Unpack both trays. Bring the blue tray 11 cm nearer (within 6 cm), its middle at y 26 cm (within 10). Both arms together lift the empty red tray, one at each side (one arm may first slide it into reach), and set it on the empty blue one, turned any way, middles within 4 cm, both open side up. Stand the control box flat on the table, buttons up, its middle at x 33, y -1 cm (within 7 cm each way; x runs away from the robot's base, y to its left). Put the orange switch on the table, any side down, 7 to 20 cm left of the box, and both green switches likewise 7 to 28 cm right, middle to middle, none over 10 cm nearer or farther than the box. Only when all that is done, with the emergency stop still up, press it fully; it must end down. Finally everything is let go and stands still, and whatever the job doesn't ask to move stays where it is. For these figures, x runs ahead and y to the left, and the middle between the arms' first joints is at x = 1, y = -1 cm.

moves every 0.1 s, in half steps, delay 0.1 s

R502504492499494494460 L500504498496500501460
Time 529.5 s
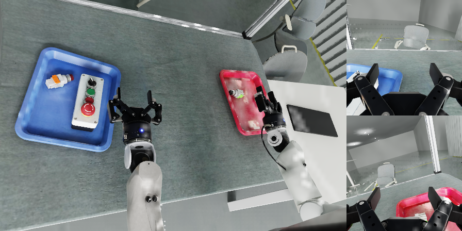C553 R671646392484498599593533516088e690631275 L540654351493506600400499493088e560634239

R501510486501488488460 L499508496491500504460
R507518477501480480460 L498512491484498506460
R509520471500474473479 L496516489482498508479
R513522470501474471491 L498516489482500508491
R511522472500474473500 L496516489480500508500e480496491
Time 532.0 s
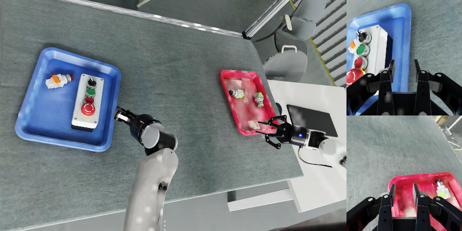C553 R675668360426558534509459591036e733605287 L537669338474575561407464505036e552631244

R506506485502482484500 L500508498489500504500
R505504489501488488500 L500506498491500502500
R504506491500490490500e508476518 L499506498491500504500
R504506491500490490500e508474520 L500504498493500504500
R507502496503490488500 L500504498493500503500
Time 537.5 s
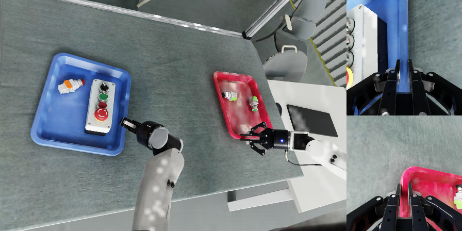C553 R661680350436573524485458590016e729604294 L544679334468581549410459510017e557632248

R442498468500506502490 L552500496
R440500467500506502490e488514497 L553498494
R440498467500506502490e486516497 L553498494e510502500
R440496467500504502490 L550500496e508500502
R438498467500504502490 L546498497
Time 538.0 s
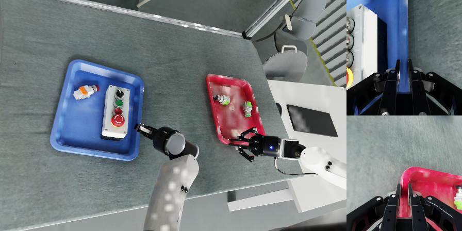C553 R648680343438573527490458590016e727608292 L555680333468581549409459510017e562633247

R438498467500506502490 L548496497
R438498467500506502490 L552498496
R440498467500506502490 L552498496
R438498467500506502490 L550498496e506498508
R438498465497504503490 L551498494e502498511
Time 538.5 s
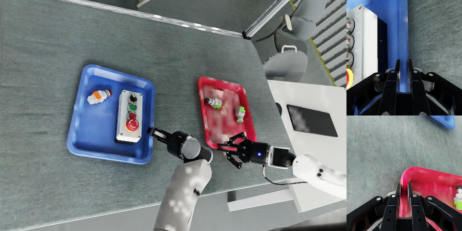C553 R634680336440573532496457590016e721615289 L566680331468581549410458510017e567634247

R460498476 L527496500
R465498481500502502490 L524496502
R465500481 L529498499
R460498478500502502490 L533498498
R476498488 L521500499e491496512
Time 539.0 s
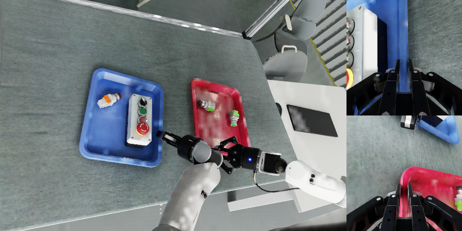C553 R623680330440573533499458591016e714620287 L575680330468581549410459510017e569633249

R480498489500502502490 L519500498e484494515
R480500489 L512498503
R479500487 L514498501
R484500490500502500490 L514498501
R487500493 L515498499e493496511
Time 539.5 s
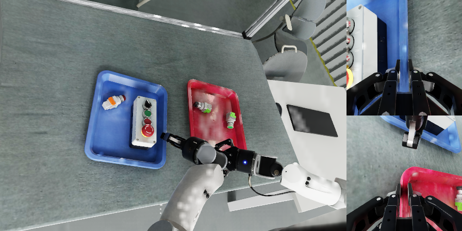C553 R618680327440572534501458591016e711622286 L578680330468581549410459510017e568633251

R487500493 L515498499e489496514
R486500490 L510498502
R487502493500502500490 L510498502
R493502496 L508498502
R497500497 L506500501
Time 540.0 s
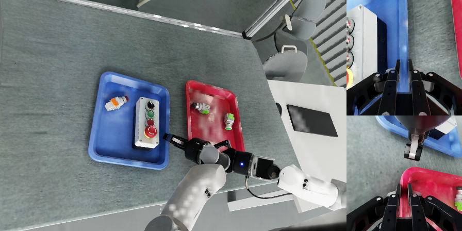C553 R615680326441573535502458591016e708623285 L581680329468581549409459510017e567632252

L504500501
L504498501
L504498501
L504498501
L504500501
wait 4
R500500500500500500533 L502500500500500500540
R500500500500500500533 L500500500500500500540
R500500500500500500527 L498500500500500500540
R500500500500500500508 L497500497500500500523
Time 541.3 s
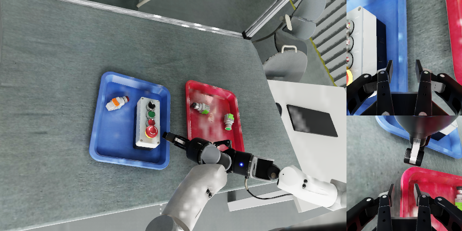C553 R615680325441573535502458591044e708624285 L582680330469581549410459511050e568632253

L497502497498500500510
L499502498
hold
hold
hold
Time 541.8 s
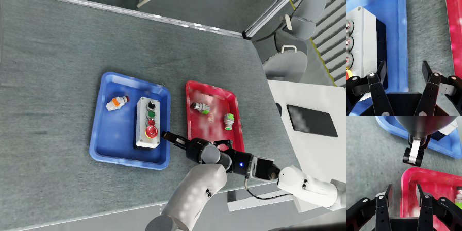C553 R615680325441573535502458591048e708624285 L582680330469582549409459511066e568632253

R501488494 L502494500
R501474488 L504488499
R510462492497508503500 L510478502
R519454498495518505500 L514474501
R528472513494528507500 L514470503e488494516
R529490525494532509500 L514468503500500498500e486492517
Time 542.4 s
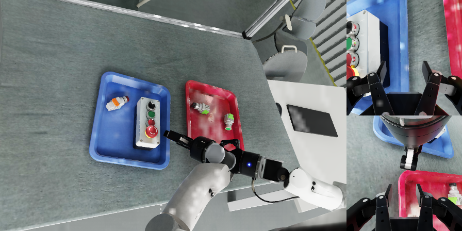C553 R616671324442572539512460591048e711623283 L583676329469582548409459511066e567632253

R532502530492534508500 L504466507501500496500
R531502534491534510500 L503468505
R529502534489534510500 L497470503499498494500
R529504534490536508500 L493468504498498491500
R529502534492536508500 L490468506498498491500
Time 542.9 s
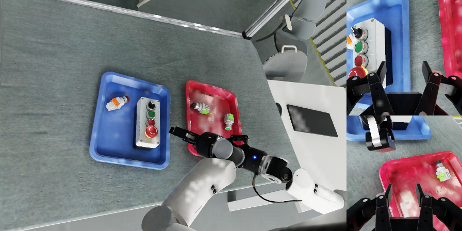C553 R624671333450570551543469585048e712625277 L584668329472584547408464511066e564631256

R527504533491534510500 L488470505498498491500
R529504534491534510500 L486472505496498489500
R529502534491534510500 L486472505496498489500
R528502531491534510500 L484472506498498491500
R527502533491536510500 L482474508498498489500
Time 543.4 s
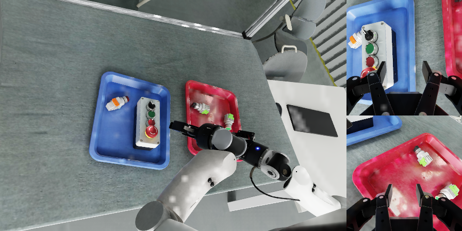C553 R632671342461570560570481568048e708628273 L581661330480588544404473510066e561630258

R525502533491536510500 L477478509496498489500
R526502531491534510500 L473480508496496489500
R526502531491534510500 L471484508496496489500
R525502533491534510500 L471490508496498489500
R523502532491534510500 L471494510498498491500e470488507
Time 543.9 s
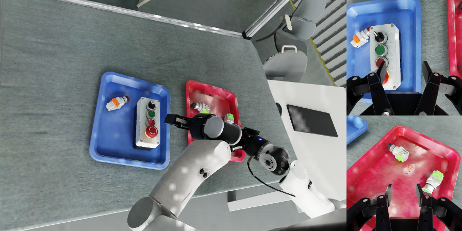C553 R640671350475572565590493543048e702630271 L576657332488591540402484508066e556628259

R525500535491534510500 L469496511498498491500e468486507
R525498535491534510500 L467498511498498491500
R525496535491536510500e459504507 L467502509498496491500
R522496536491536510500 L469506509496496491500
R520498536493534511500 L471506510496498491500
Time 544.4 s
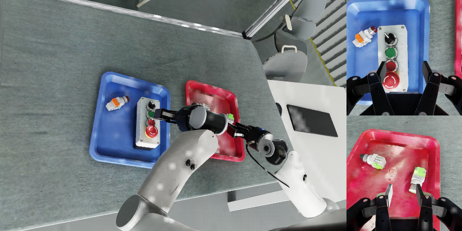C553 R647672357489576564599504512048e694632272 L568657334496593537400493507066e550626260

R521496534494532509500 L473506508498498491500e472486504
R520498529494526507500 L476506507497498493500e470486503
R514496526496520507500 L476504507499498496500
R509496514499512504500 L488502505
R505496512500510502500 L493504503
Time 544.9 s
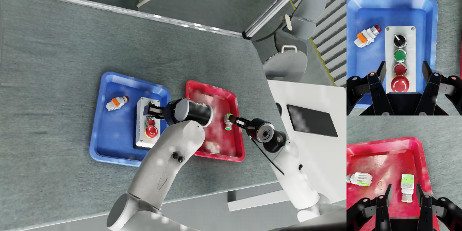C553 R652672363499579562599511488048e687631276 L563658336502594535400501505066e545623260

R509500514497512503500 L494506501499500498500
R508498516497510503500 L491506502e481488504
R509498514498510501500 L491504502499500498500e476486505
R509498513498510501500 L487500503499500498500
R509498513499510504500 L491502504
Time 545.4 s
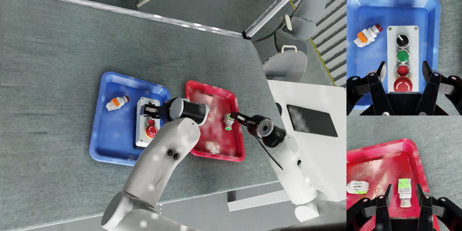C553 R654672366503580560597513479048e684631278 L561660336505594533400503505066e542622261

R507498512499508504500 L493502504
R503498507
R501498504
hold
hold
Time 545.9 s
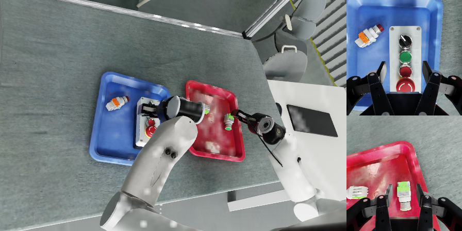C553 R655672367503581559596514475048e683630279 L560660336505594533400504505066e542621261

R500508502 L500508500500500498521
R498518501 L500516500500500498521
R496526501 L502534499498500500514
R498530500 L505542497
R498526500 L505536495
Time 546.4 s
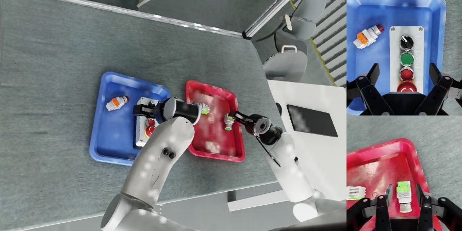C553 R655676368504581559596514474048e681630279 L559664337505594534400504505087e542622260

R498520500 L505530495
R498516500 L505526497
R498512500 L505524497
R498510500 L505520497
R500508500 L505518497
